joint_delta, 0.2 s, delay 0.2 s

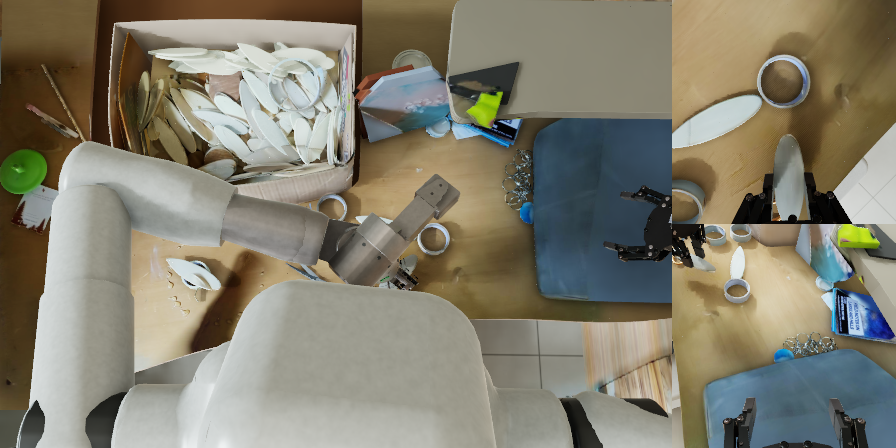R joints 51 112 -84 -101 44 -26 51, 284 -408 152, 36 61 -71, 93 -33 18, 69. L joints -69 11 101 -111 -139 26 69, 221 -90 46, 5 -26 -96, -67 -73 16, 28. Camera 52 6 1021, 25 0 -97, 1 -100 0

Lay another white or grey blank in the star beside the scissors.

R500500500500500500500501 L508459510525494457535472
